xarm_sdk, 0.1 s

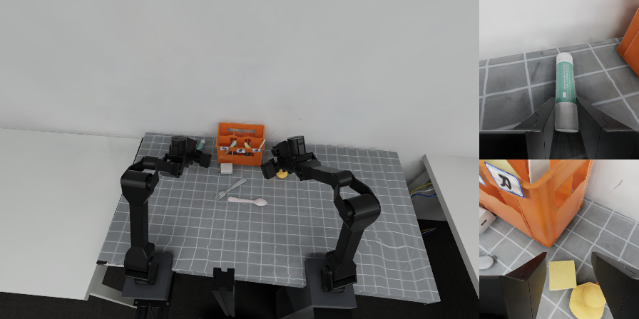R 440 -130 89, 60 39 -70, 54 -84 0, 42. L 524 209 16, 78 -24 -58, -29 -96 1, 17. Camera -162 3 959, 57 1 -82, 4 -100 2
right.set_servo_cartesian([439.6, -129.8, 89.2, -179.6, -45.5, 32.2])
right.set_gripper_position(414)
left.set_servo_cartesian([524.3, 209.2, 15.5, 179.3, -54.8, -16.5])
left.set_gripper_position(163)

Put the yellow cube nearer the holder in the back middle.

right.set_servo_cartesian([439.7, -129.7, 89.2, -179.7, -45.5, 32.4])
right.set_gripper_position(411)
left.set_servo_cartesian([523.2, 209.0, 50.1, 181.9, -54.5, -19.5])
left.set_gripper_position(96)
